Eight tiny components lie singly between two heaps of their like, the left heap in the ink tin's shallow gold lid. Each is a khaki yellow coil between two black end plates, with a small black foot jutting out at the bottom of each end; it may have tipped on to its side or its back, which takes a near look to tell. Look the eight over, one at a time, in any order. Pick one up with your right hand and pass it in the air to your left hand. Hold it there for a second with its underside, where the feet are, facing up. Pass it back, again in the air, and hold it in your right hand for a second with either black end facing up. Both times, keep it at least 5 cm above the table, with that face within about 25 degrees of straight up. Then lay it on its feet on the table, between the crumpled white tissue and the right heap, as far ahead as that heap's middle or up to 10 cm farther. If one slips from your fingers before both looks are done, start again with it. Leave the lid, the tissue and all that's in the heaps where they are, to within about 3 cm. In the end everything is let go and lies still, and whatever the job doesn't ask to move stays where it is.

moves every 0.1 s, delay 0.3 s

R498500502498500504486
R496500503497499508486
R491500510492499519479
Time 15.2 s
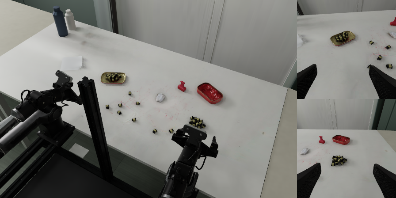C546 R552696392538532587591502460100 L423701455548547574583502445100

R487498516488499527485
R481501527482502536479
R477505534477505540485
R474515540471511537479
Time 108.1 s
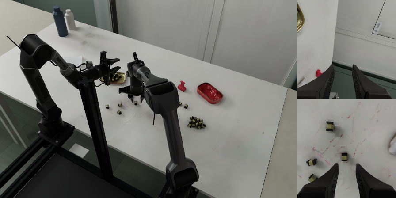C546 R488727459497599511600503507032 L461691489565516574493404527033

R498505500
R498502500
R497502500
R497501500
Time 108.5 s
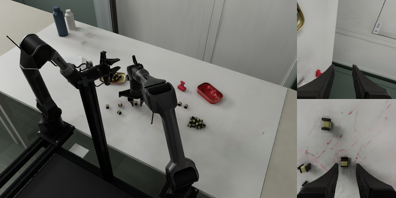C546 R488732459498600507600502508032 L461691489565516574493404527033

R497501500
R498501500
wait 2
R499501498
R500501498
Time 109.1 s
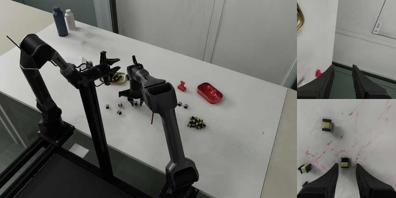C546 R488732459497600508600502508032 L461691489565516574493404527033

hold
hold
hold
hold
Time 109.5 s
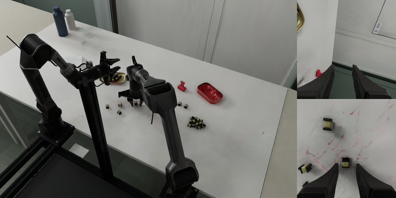C546 R488733459497600508600502508032 L461691489565516574493404527033

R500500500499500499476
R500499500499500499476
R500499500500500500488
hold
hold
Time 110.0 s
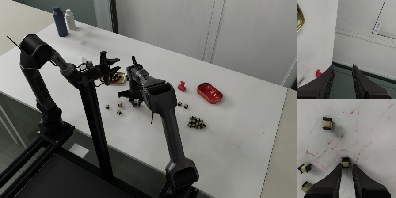C546 R488733459497600508600502508012 L461691489565516574493404527033

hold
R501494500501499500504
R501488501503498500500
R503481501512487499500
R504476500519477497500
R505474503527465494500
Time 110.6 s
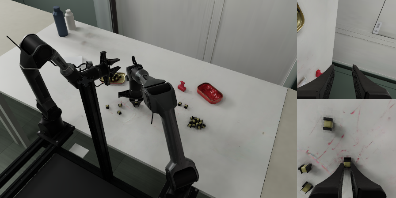C546 R487732459497600508600502509012 L461691489565516574493404527033

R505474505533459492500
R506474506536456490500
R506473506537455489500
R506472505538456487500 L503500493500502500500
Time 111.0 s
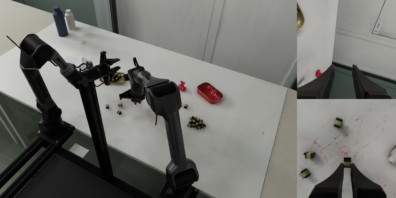C546 R489725459494595530592494539012 L461691489565516574493404527033

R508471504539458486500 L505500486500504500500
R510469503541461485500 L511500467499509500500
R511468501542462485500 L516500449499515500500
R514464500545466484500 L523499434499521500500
